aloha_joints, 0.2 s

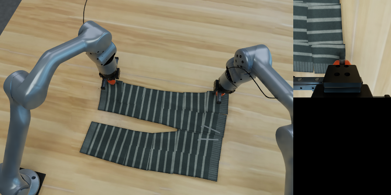R joints 26 134 -112 60 -3 -69, 465 -198 47, 14 2 -99, 99 7 14, 12. L joints -25 130 -106 61 4 59, 434 211 46, 10 1 -100, 99 8 10, 12. Camera 28 -7 918, 38 8 -92, 20 -98 0
[-0.442, 2.268, -1.853, 1.060, 0.063, 1.030, 0.13, 0.452, 2.339, -1.952, 1.042, -0.056, -1.199, 0.13]

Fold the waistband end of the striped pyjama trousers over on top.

[-0.438, 2.278, -1.861, 1.055, 0.062, 1.034, 0.00, 0.446, 2.350, -1.959, 1.036, -0.053, -1.205, 0.00]
